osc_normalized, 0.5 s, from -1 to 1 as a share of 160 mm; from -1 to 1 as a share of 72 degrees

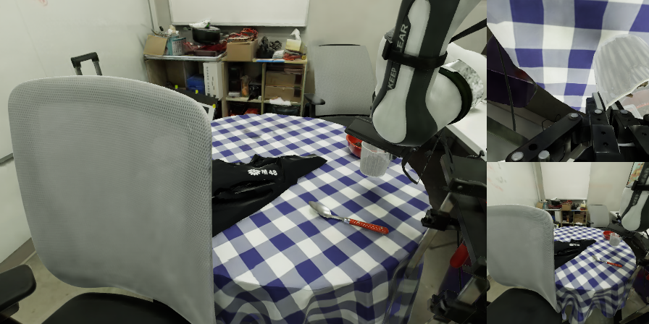R 302 -278 131, -17 -44 -88, 89 -46 6, 6. Camera 393 414 470, 38 -76 -53, -90 -44 0

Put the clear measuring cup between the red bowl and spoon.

[-0.041, 0.099, -0.261, 0.001, 0.000, -0.006, 1.00]
